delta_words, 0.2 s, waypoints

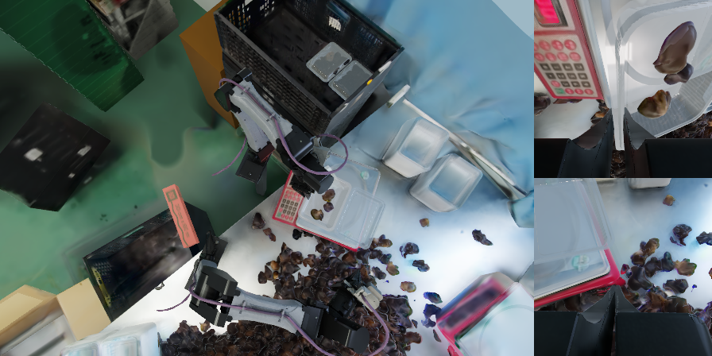R 266 842 -85, 66 27 70, 73 2 -69, 0. L 132 873 152, 35 93 -15, 82 -38 -42, 8. Camera 1058, 0 97 23, 100 0 0

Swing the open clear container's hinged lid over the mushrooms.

R right 2 up 4 near 1 tipaway 0 L right 18 up 42 away 7 tipnear 2 cw 3 tipright 1 close 8
